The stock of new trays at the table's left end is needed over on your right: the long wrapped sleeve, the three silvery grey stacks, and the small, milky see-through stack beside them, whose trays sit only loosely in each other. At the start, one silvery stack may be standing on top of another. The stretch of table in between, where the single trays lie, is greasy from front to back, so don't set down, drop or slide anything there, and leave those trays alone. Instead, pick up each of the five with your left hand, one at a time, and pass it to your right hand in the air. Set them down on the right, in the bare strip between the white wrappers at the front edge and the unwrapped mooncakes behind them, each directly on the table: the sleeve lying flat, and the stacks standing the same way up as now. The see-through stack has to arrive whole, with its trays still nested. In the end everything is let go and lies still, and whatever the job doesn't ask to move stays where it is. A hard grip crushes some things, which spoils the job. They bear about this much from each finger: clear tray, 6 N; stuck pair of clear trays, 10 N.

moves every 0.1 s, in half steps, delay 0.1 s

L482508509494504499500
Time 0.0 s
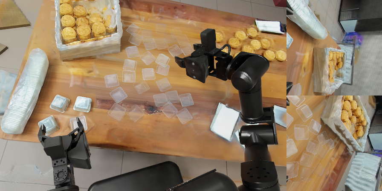C567 R571690386450559564578499562104e639686296 L457690307475528593597499526105e488719200

L464518518488508498500
L445522525484508497500
L438526528482510497500
L443524527484510497500e415468520
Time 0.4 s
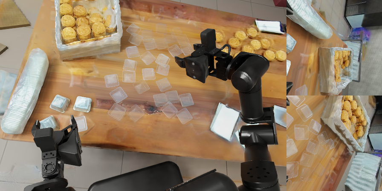C567 R571690386450559564578499562104e639686296 L449695311483538591598499518105e477715204

L443526527482510497500e412462513
L434528527480510499500
L434528531480510499500
L464520520488506498500
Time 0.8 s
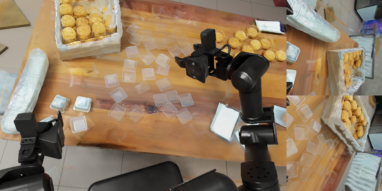C567 R571690386450559564578499562104e639686296 L437700317491550586599500511105e461707208

L464520520488508498500
L455528527482512499500
L436530530480510501500
L464520520488508500500e451450504
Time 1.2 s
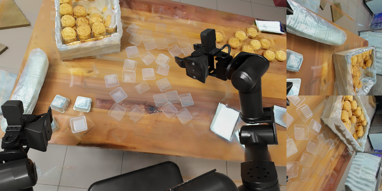C567 R571690386450559564578499562104e639686296 L428705322498559581600500503105e450698210

L462522518488506500500e452446506
L451528524482510499500
L443530527480510501500
L460520520487506502500
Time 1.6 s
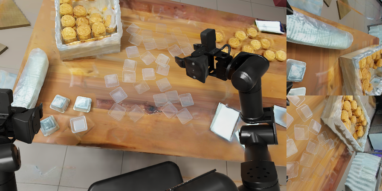C567 R571690386450559564578499562104e639686296 L418709327503568574600500496105e440685214

L469518515489506502500
L469518513488506500500
L467516513489504502500
L474514510491504503500
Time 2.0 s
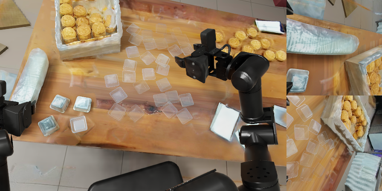C567 R571690386450559564578499562104e639686296 L413712330505572569600500492105e437679218

L481512507494504501500
L483506505496502501500
L485506506496502501500
L487506506496502499500
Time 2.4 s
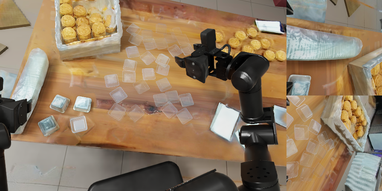C567 R571690386450559564578499562104e639686296 L410714331506575566599501490105e437675222

L487508506494502499500
L487508506
L491504505
hold
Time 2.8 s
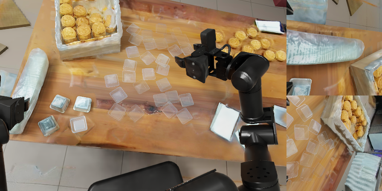C567 R571690386450559564578499562104e639686296 L408715332507576564599500489105e437673225

hold
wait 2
R496502499500496500500 L502522511500502502500
R494502497498494500500 L504544521
R494504497496492497500 L508562526498504500500
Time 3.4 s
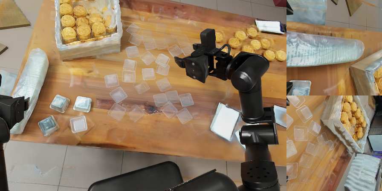C567 R570690386448560561576500565104e641684296 L408720335508576565599501487105e439674227

R492502497498490498500e532464505 L503568527
R496502499500494498500e532466501 L502544514
R500508498499494496500 L500532512498500500500
R493508495497490495500 L499536518500502500500
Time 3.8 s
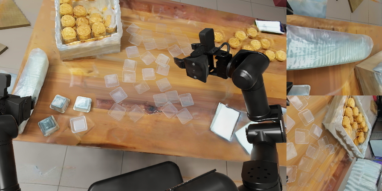C567 R569690385446561558573500569104e644679297 L409728339508576564599501486105e442676232

R491504494497488495500 L504538515
R489502494497486495500e519462509 L499530508
R489502492497484495500e521462508 L497512504500500500460
R491504492499486496500 L500504500500500500460
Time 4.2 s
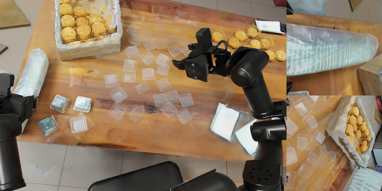C567 R566691383441564550564500577104e647674299 L409734342510576564599500485088e444677235

R492506490499486496500 L498500500500500500460
R490506488497484495500 L498500500500500500460
R492504488499486496500 L498502500500500500460
R490502488499486496500 L498502500500500500460
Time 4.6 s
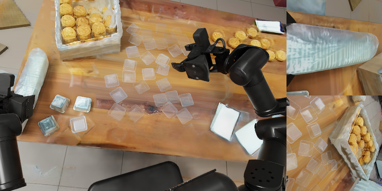C567 R564692381438566543556500583104e648670299 L409734342510576564599500485062e443676235

R490504486499486496500 L498484489498500500460
R490502486498486498500 L497468481498500500460
R494504485498486498500 L496444479502500500460
R494502487499488496500 L499424482
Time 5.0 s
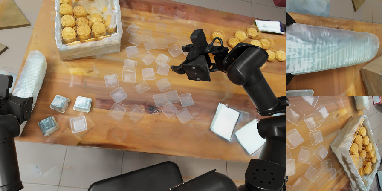C567 R562693377435567535547500588104e649668300 L408731337509578561599499486060e441676232

R496502489499490496500 L500424488506502501490
R496500489500490498500 L508426487506504501490
R496502489500490498500 L519424483504508499490
R496504487500490498500 L521420485506508499490
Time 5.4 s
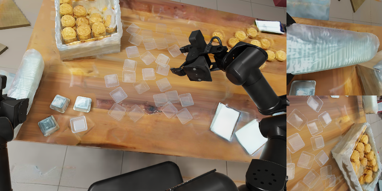C567 R561693375434569529540500592104e649666300 L410719331511578561599499484060e438674226

R494502487500490498500 L541444497506512501490
R494502485498490498500 L564464507506518501490
R494502485498490498500 L578480507504522499490
R496500487501490496500 L574486507502522500490
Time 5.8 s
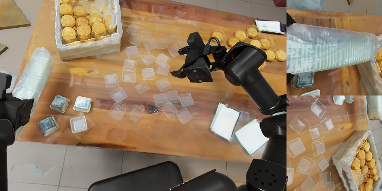C567 R559694372432570524534500594104e650665300 L421713331517577561596499473060e436673223

R496500485501490496500 L574488509502520500490
R494500485500490498500 L576490509504520501490
R494502485500490498500 L578490509504522499490
R495502483500490498500 L578492509504522499490
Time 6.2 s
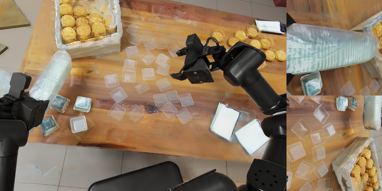C567 R558694368432571518526500597104e650664301 L437713331526577558591499459060e437675223

R495502483500490498500 L577490511504520501490
R497502483500490498500 L580490510502520500490
R497502483500488498500 L580490510502522498490
R497502483500488498500 L575488511504522499490
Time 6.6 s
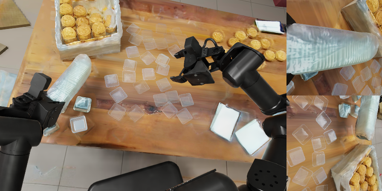C567 R557695365432572513518500598104e651663300 L453714332535578553585499447060e438676224

R498502489500494498500 L543486509504512501490
R498502489500494498500 L545486510504512501490
R496500485498492498500 L559486510504516501490
R497500481498490498500 L580486510504522499490
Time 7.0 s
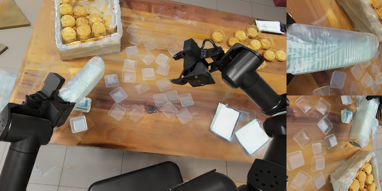C567 R557695362432573509514500599104e651662300 L462715333538578550580499440060e439677227

R495500481500490498500 L580486510504522499490
R497502481500490498500 L575488511504520501490
R497502481500488498500 L575488511504522501490
R497502481500490498500 L575488511504522501490
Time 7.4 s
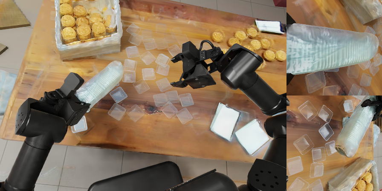C567 R556695358432574503505500600104e651662300 L479715334546577543569499428060e443678232

R495502481500490498500 L575488511504520501490e522508528
R496502479500488498500 L578488509504520499490e524508528
R497502479500490498500 L578490507502522498490
R497502479500490498500 L574492507502522498490
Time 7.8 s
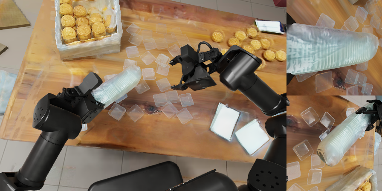C567 R555695354433574499499500600104e652661300 L493715334551577537560499420060e446679237

R497502479500488498500 L573488511504520499490
R497502479500490498500 L574490509504520501490
R497502479500490498500 L576490509502520500490
R497502479500488498500 L574490509502520498490
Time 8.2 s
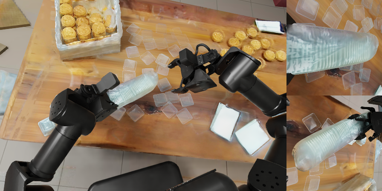C567 R554696350434575494491501600104e652661300 L508716335556577530548499412060e451678243

R497502479502490498500 L571490510502520498490
R497502479502490498500 L572492508502520498490
R497502479500490498500 L568492508504518499490
R500502486500494498500 L543490507502512500490
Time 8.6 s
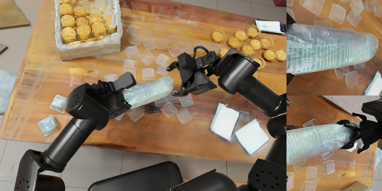C567 R554696346436576489484500599104e653660300 L522716336560577522536499407060e457678249

R500500490500494498500 L535490506502510500490
R500500490 L535488508504510499490
R498500489500496500500 L538490504502510498490
R498500489500494500500 L530490505502508498490
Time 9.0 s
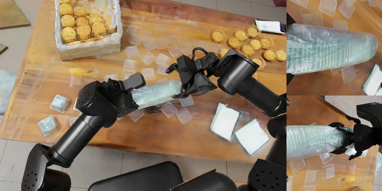C567 R553696344436576487480500598104e653660300 L530717336561577518529499404060e461677253

R499502492 L523488506502506498490
R501502496 L519488505502506498490
R501500496500498498500 L517488505502506500490
R501500494 L517488505
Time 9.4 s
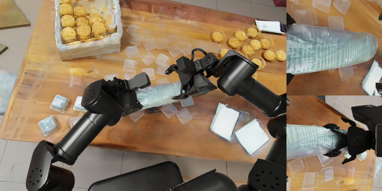C567 R553696343437576486478500598104e653660300 L533717337562577516526499404060e463677255

R499500494500498500500 L517488505502506498490
R499502496 L515490505502506498490
L510490504
L506488503
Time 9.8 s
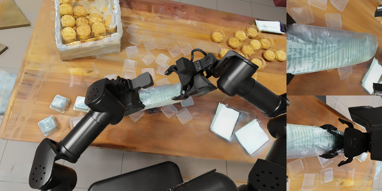C567 R553696342437577486478500597104e653660300 L535717337562577515524499403060e464676256

L503486505
L503486505
L506488503
L504490503
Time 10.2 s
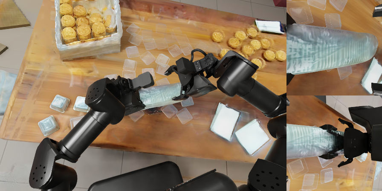C567 R553696342437576485478500597104e653660300 L535716337562577515524499403060e464676256

L502492502
L502494502
hold
hold
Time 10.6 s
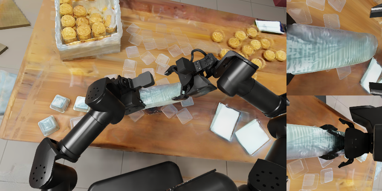C567 R553696342437576485478500597104e652661300 L535715337562577515523500403060e465676256

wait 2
R489528496
R477552494
R473562489
R485538493
R489530496
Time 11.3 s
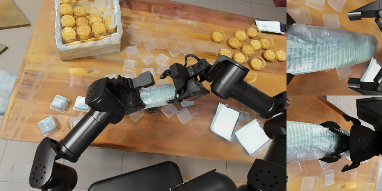C567 R549706340437577485477500597104e651664300 L535715337562577515523500403060e465676256

R486530500
R485534495
R489528496
R490520498
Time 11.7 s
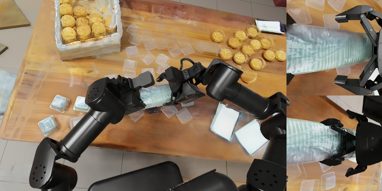C567 R547711340437577486478500597104e649667300 L535715337562577515523500403060e465676256

R492516499
R492514499
R494516499
R494516501
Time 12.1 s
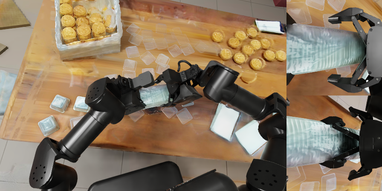C567 R545714340437577485477500597104e648668300 L535715337562577515523500403060e465676256

R494514501
R496508499500498500460
R498502500500498500460
R498500500500500500460
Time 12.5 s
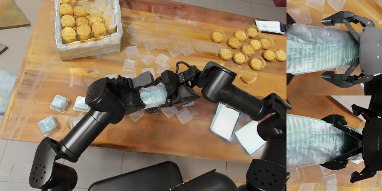C567 R545716340437577485477500597077e648669300 L535715337562577515523500403060e465676256

R498500502500500500460
R498500500500500500460
R498500500500500500460
R498500500500500500460
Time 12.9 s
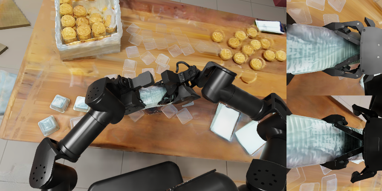C567 R545716340437577485477500597060e648669300 L535715337562577515524500403060e465676256

R498500500500500500460
R498500500500500500460
hold
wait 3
L502500498500500500540
